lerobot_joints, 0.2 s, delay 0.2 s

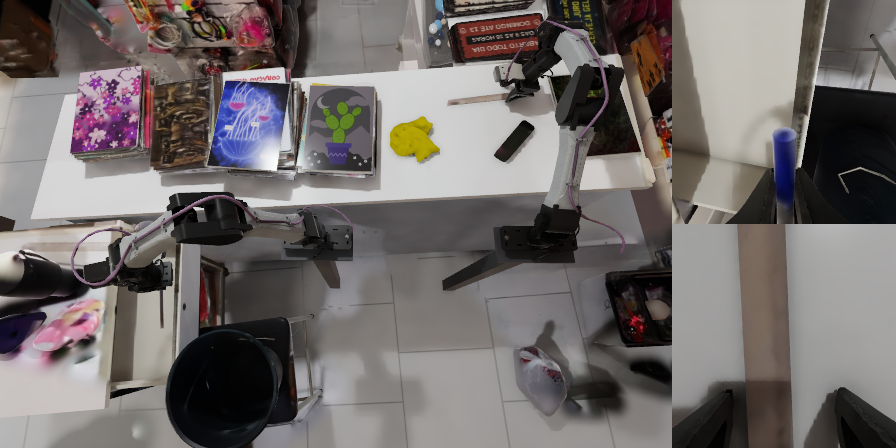R joints -4 148 127 -71 -19 -100, 489 -287 15, -1 33 -94, 100 9 2, 51. L joints 107 122 92 -49 -4 96, -144 734 62, -13 16 -98, 18 -97 -18, 8. Camera -250 195 1048, 27 6 -96, 2 -100 -5
{"right_j1.pos": -4.0, "right_j2.pos": 148.4, "right_j3.pos": 127.0, "right_j4.pos": -70.8, "right_j5.pos": -19.4, "right_j6.pos": -99.7, "right_grip.pos": 57, "left_j1.pos": 107.1, "left_j2.pos": 121.7, "left_j3.pos": 92.0, "left_j4.pos": -49.2, "left_j5.pos": -4.4, "left_j6.pos": 96.4, "left_grip.pos": 9}

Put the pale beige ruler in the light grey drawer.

{"right_j1.pos": -3.9, "right_j2.pos": 148.9, "right_j3.pos": 127.6, "right_j4.pos": -71.2, "right_j5.pos": -19.0, "right_j6.pos": -99.7, "right_grip.pos": 58, "left_j1.pos": 111.2, "left_j2.pos": 132.3, "left_j3.pos": 105.3, "left_j4.pos": -49.9, "left_j5.pos": -2.3, "left_j6.pos": 103.8, "left_grip.pos": 0}
